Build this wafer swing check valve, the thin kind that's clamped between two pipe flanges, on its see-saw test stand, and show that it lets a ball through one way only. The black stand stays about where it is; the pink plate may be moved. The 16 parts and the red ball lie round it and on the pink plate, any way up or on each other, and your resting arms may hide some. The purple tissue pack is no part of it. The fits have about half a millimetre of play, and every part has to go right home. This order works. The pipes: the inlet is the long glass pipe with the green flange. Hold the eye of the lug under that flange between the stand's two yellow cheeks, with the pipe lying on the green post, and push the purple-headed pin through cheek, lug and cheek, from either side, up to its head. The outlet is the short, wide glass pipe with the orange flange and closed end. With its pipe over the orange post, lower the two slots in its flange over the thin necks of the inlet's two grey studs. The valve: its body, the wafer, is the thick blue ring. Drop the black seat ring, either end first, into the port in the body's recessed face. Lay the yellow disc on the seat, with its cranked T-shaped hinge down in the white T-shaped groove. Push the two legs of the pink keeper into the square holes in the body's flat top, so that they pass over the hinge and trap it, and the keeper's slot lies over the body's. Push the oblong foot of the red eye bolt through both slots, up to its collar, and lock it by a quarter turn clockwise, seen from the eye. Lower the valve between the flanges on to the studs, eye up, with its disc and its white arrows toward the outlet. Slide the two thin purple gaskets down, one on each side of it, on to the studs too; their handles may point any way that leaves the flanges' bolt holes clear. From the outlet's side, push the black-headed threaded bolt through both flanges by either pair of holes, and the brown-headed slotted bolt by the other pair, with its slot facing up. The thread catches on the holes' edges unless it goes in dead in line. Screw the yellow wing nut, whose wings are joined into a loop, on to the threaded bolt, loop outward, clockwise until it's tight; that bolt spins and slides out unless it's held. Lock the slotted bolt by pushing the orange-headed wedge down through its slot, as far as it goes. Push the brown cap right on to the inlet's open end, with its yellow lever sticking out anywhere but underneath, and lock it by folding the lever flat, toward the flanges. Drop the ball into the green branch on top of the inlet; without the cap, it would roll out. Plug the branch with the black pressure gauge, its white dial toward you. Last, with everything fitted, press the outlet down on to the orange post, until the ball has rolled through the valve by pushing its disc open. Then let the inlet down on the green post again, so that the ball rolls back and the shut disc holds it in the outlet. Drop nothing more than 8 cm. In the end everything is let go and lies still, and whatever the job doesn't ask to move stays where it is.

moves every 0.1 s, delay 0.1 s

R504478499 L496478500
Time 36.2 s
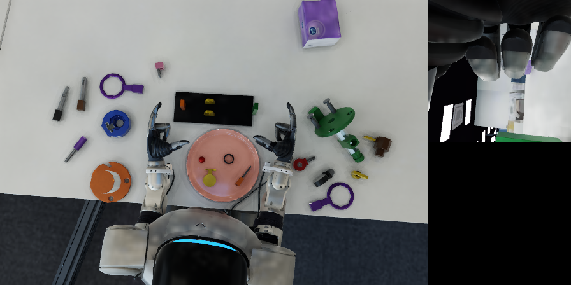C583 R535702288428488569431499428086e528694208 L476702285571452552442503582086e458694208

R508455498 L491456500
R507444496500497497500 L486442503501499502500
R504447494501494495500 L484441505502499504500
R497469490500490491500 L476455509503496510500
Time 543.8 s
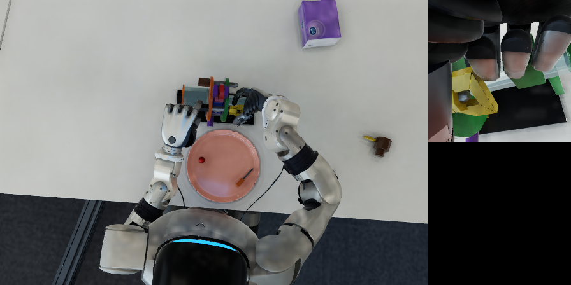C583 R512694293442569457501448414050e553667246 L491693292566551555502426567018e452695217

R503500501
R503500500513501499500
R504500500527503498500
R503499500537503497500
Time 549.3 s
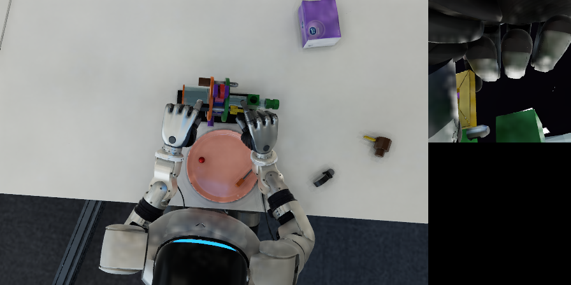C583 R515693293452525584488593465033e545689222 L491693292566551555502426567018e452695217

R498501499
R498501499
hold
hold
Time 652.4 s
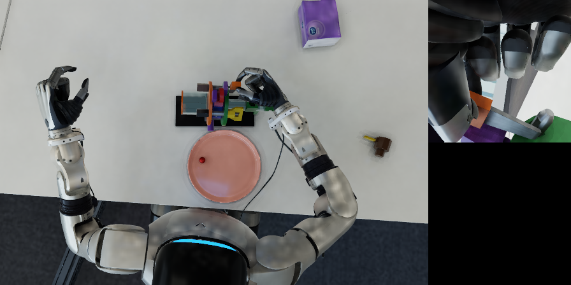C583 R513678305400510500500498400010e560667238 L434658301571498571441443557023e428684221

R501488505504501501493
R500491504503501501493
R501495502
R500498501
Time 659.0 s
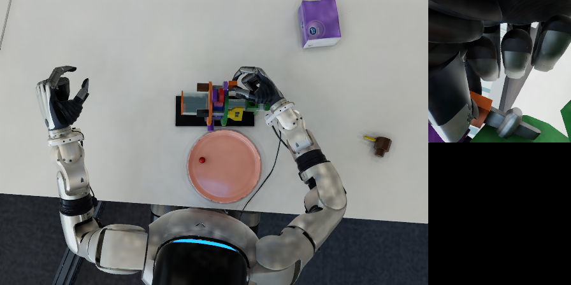C583 R511684308401516498502500400010e555670242 L434658301571498571441443557024e428684221

R501502499501499505493
R501503499500500503493
R500503499500500500493
R500503500
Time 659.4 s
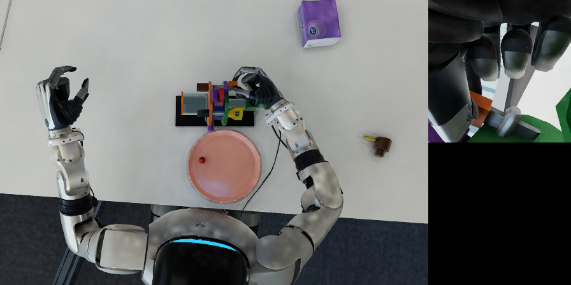C583 R511685308401513497503502400010e554671242 L434658301571498571441443557024e428684221

R500503499
R500503499
R500503499
R500503499
R500503499
R500502499
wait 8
R500500500
R500499500
hold
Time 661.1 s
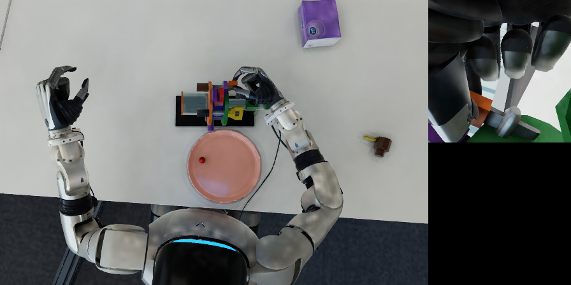C583 R511685308401514498503502400010e554671242 L434658301571498571441443557024e428684221

hold
hold
hold
R500499500500500500514
R500499500499500500513
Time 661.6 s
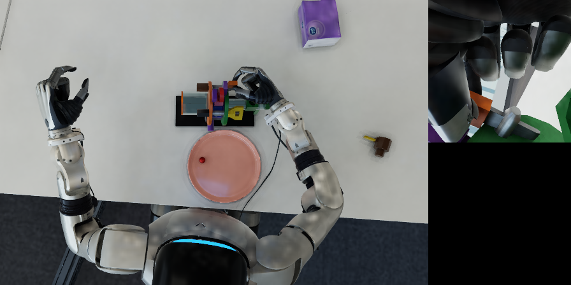C583 R511685308401514498503502400010e554671242 L434658301571498571441443557024e428684221

R500499500500500500510
R500488502504500503500
R500487503505500503500
R500490503503500502500
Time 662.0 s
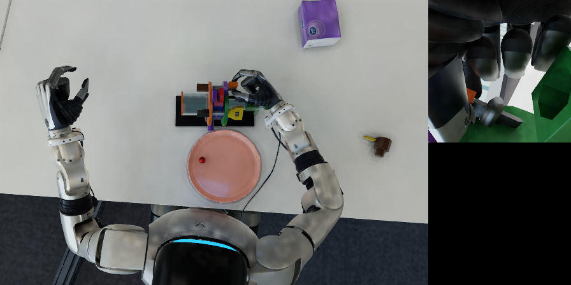C583 R511687307401516496504498400016e555671241 L434658301571498571441443557024e428684221

R500493502
R500496501
hold
hold
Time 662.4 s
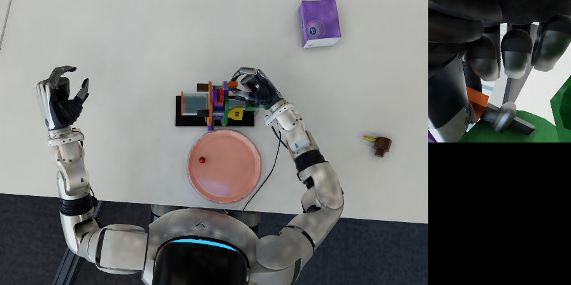C583 R511685307401515496504501400016e555671242 L434658301571498571441443557024e428684221

hold
hold
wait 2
R505499500
R509499501
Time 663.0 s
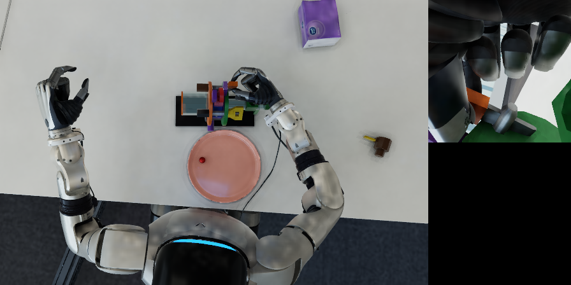C583 R511685307401515496504500400016e555670242 L434658301571498571441443557024e428684221

R511499501
R511499501
R510499500
R510499500
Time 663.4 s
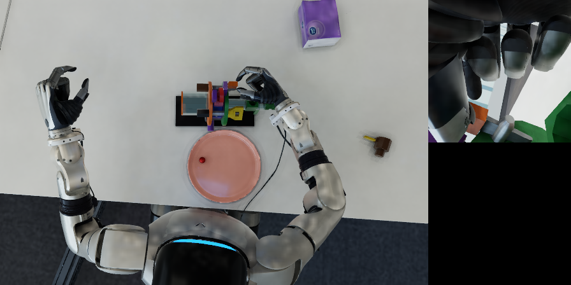C583 R514685307401515496504500400016e555670241 L434658301571498571441443557024e428684221

R509500500
R508500500
R505501500
R503501500
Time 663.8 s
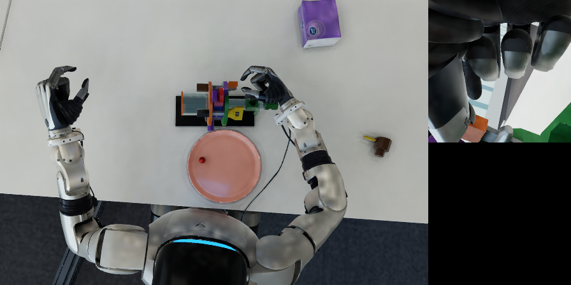C583 R517684308401515496504501400016e556670241 L434658301571498571441443557024e428684221

R501501500
R501501499
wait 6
R500501501500501500500e500501500
R500503503500502498500e499502500
R502506506499505496500e498503499
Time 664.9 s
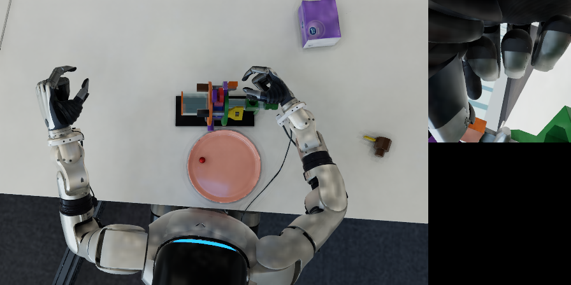C583 R517684308401514497503500400016e556670241 L434658301571498571441443557024e428684221

R503510509498507493500e497505499
R505513512497510491500e496506499
R509514515497513489500e495507499
R516516518496516487500e495508499
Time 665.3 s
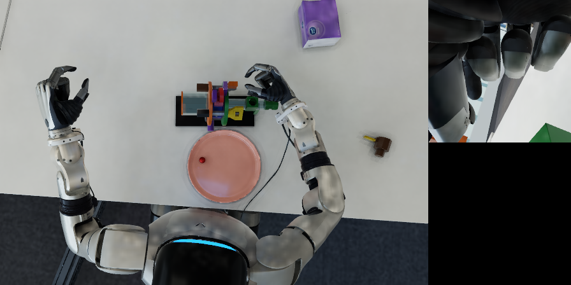C583 R519687311402521506493498400016e555671240 L434658301571498571441443557024e428684221

R524517520496520485500e494509498
R534517520497525483500e494510498
R545515519497529481500e494510496
R556513516496532480500e493510496
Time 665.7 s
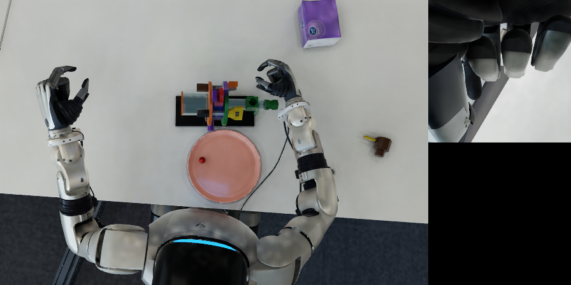C583 R529693317411537529468496405016e553675239 L434658301571498571441443557024e428684221

R567512511496536480500e493511496
R577511502495540479500e493511495
R584509490494543478500e493511494
R588506477493545478500e493511494
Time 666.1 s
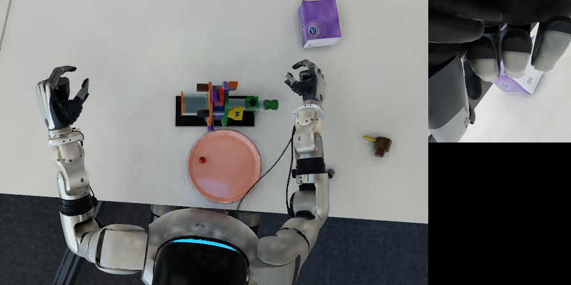C583 R555699319446558561426502433016e550679237 L434658301571498571441443557024e428684221

R590504464491546479500e493510493
R587503452490546480500e493510494
R580502441489546481500e493509494
R570500432487544482500e493509493
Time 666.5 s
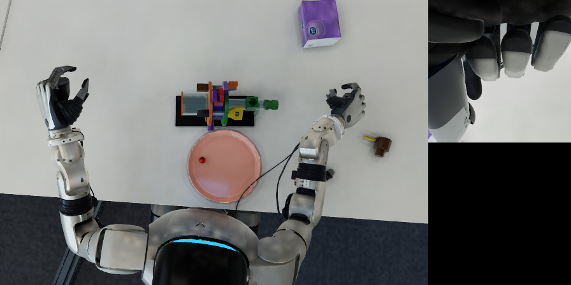C583 R581701306490571570405513473016e548682235 L434658301571498571441443557024e428684221

R558498428487541484500e493508493
R546496428486537485500e494507493
R534495434487532487500e495506494
R523494444488527489500e496505496
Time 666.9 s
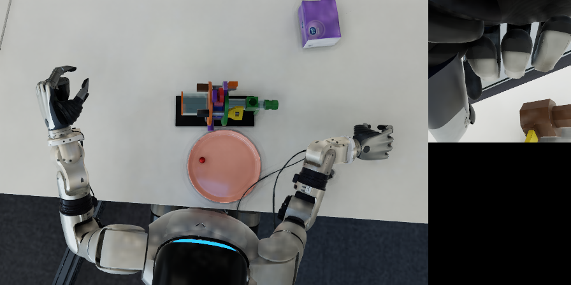C583 R601702282532579553405527517016e546685233 L434658301571498571441443557024e428684221

R514494457491520491500e496504497
R507495472493512493500e497503498
R503495487495505495500e498502498
R500495497497501496500
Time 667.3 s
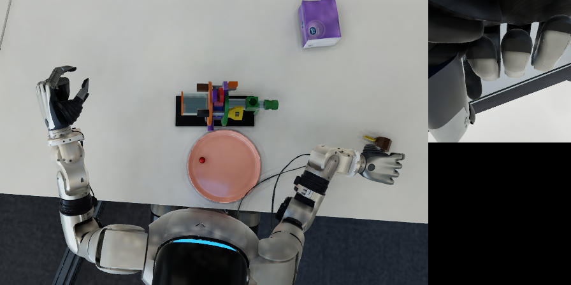C583 R606702268547580537413535535016e545686232 L434658301571498571441443557024e428684221

R499496501498499497500
R498496502498499497500
R498495502498498497500
R498495502498499496500
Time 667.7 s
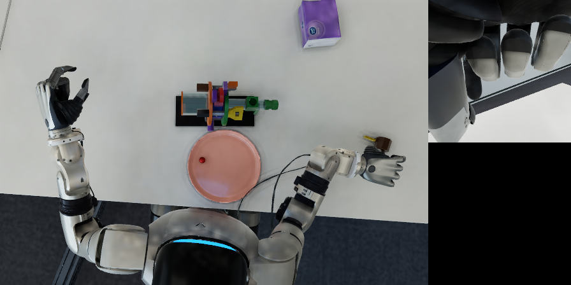C583 R607702267548581535414535536016e545686232 L434658301571498571441443557024e428684221

R498496503498499497500
R499498502
R500499501
hold
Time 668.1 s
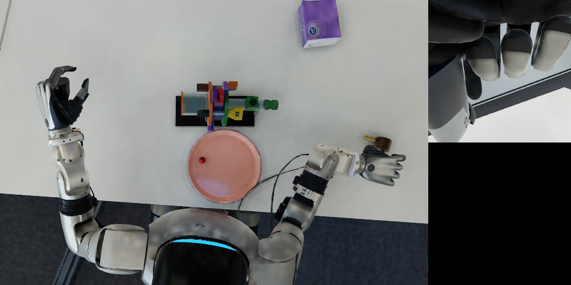C583 R606701267549580535414538535016e545686232 L434658301571498571441443557024e428684221

hold
hold
R500510500500500500508
R500518500500500500508
R500522501501499500505
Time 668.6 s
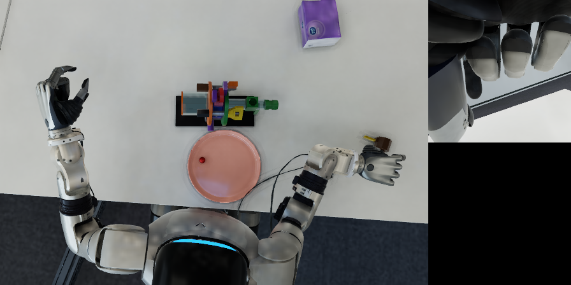C583 R606702267550580534415539534020e544686232 L434658301571498571441443557024e428684221

R500516501
R499514502501499502509
R499514501501500502509
R498515501501500502505
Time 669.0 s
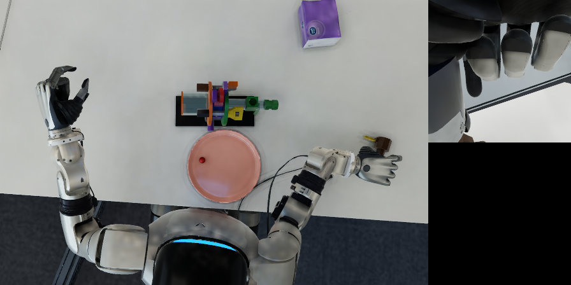C583 R607707267551579534415540534026e543687232 L434658301571498571441443557024e428684221

R498513502
R498512502
R498512502
R498512502
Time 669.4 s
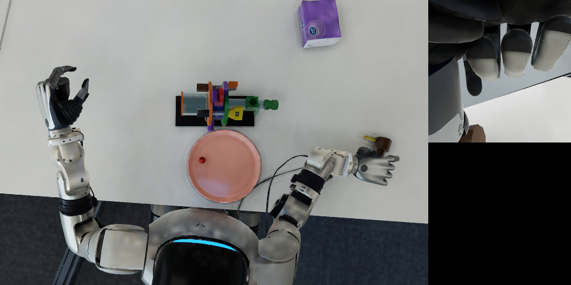C583 R607710267551579533415540534028e542687233 L434658301571498571441443557024e428684221

R497510502
R497507502
R497504502
R498503502
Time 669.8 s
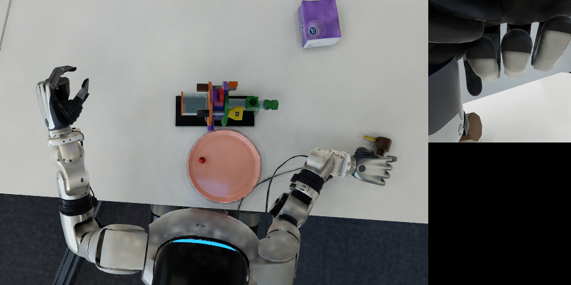C583 R607712267551579533415540534028e542687233 L434658301571498571441443557024e428684221

R498503502
R498503502
R498501501
R499501500
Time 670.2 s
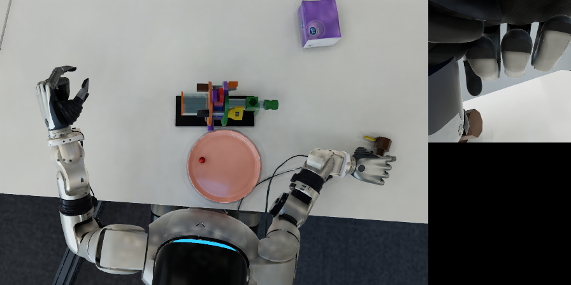C583 R606713268550580534414539534028e542687233 L434658301571498571441443557024e428684221

hold
hold
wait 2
R503504501
R505507502
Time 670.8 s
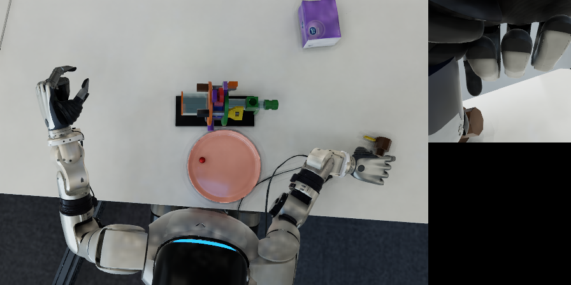C583 R606713268549580535414538534028e542686234 L434658301571498571441443557024e428684221

R506509502
R506506501
R506506502
R506505502
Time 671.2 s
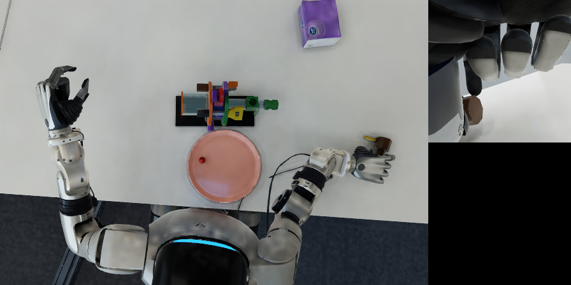C583 R608716269549580535414538534028e544685235 L434658301571498571441443557024e428684221

R506506503
R504505502
R503503501
hold
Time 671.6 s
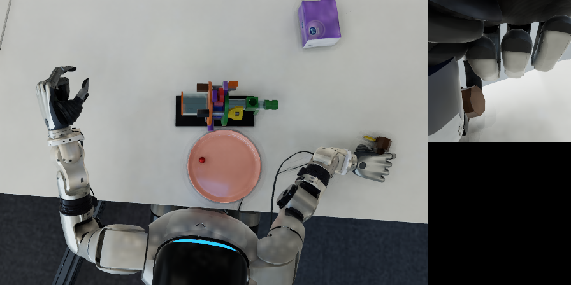C583 R609718270549580534414538534028e546682238 L434658301571498571441443557024e428684221

R502499500500500500470
R501498500500500500470
R501498500500500499483
R501498500501500499483
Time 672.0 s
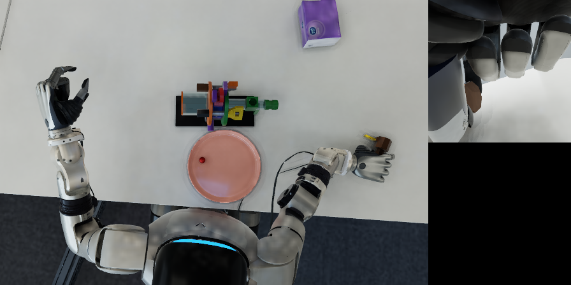C583 R609718269549580534414538534019e546682238 L434658301571498571441443557024e428684221

R501500500500500499483
hold
hold
hold
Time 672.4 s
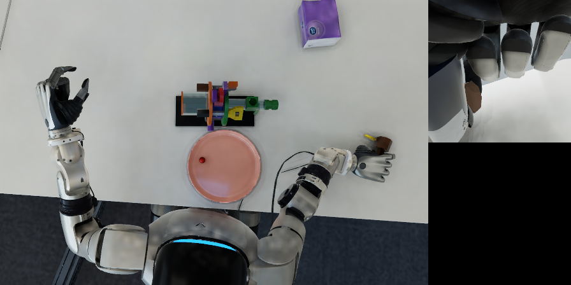C583 R609718269549580534414539534019e546682238 L434658301571498571441443557024e428684221

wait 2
R499484501
R498470500500499501490
R490472502497491502490
R482482505495484504490
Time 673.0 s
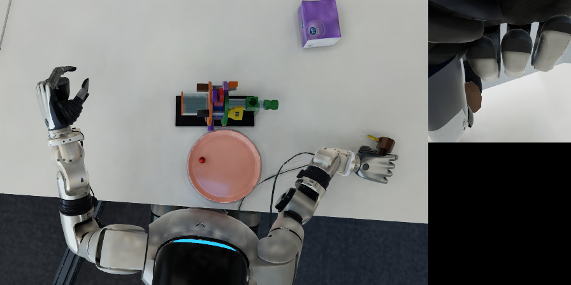C583 R609712268547581535413537532019e545685233 L434658301571498571441443557024e428684221

R475494507494480505490
R474495509494479506490
R475495508494479505490
R475496507494479506490
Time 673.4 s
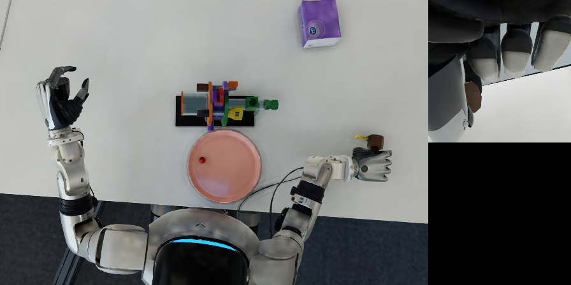C583 R602711270533586538406531510019e545688225 L434658301571498571441443557024e428684221

R474499505494479506490
R475499504494480506490
R475499504494480506490
R476498504494480506490
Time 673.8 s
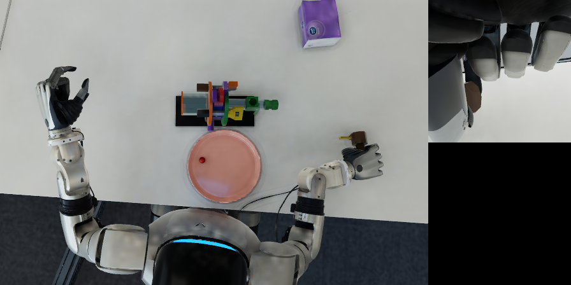C583 R593711273516591538404523484019e550687216 L434658301571498571441443557024e428684221

R477499503494480507490
R477500503494480507490
R476501502494480508490
R476501502494480508490
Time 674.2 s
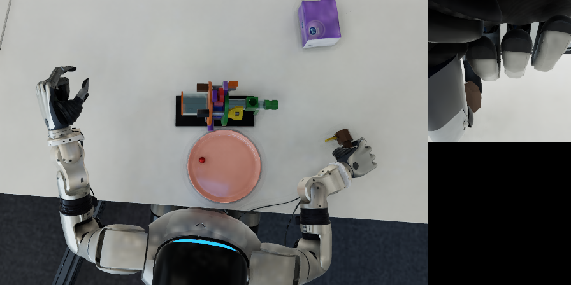C583 R585711274500594533410514459019e554684211 L434658301571498571441443557024e428684221

R477501502494481507490
R478501503494481507490
R478501502494481507490
R478500502494481508490
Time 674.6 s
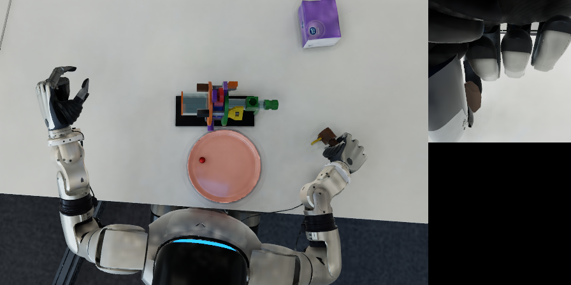C583 R576712276485596523423503437019e558680208 L434658301571498571441443557024e428684221

R478500501493481508490
R478500502493481508490
R478500502494481508490
R479499503494481508490
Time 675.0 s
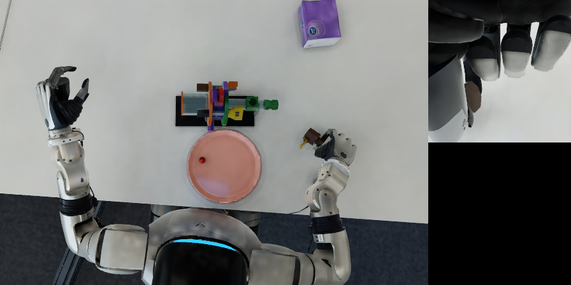C583 R567712277472595510441491420019e561677208 L434658301571498571441443557024e428684221

R480500502494481507490
R480500502494481507490
R480500502494481508490
R480500502493482508490
